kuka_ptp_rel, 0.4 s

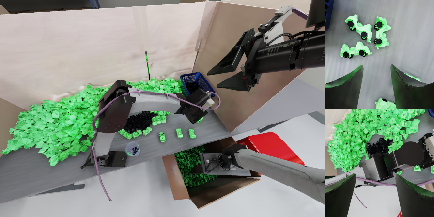R joints 23 59 95 -70 -12 47, 185 -165 394, 66 50 -56, -2 -73 -68, 65. L joints -65 124 94 -20 -3 -3, 234 -178 73, 32 -57 -76, -87 -48 -1, 46. Camera -75 -1 569, 61 3 -79, 3 -100 -2

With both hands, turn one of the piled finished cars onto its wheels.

R: GRIP(65.4)
L: PTP_REL {A1 -1.25, A2 5.31, A3 1.24, A4 2.49, A5 0.44, A6 0.35}
L: GRIP(45.2)
